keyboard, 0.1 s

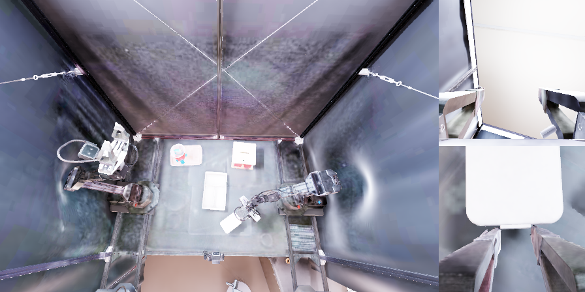R 135 1187 95, -51 78 -36, -57 1 82, 22. L -311 504 267, 23 -94 24, -8 -27 -96, 64. Camera 1256, 1 91 42, 100 -1 0

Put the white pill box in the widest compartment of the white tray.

R> a10 r3 w25 e5 l1 x22
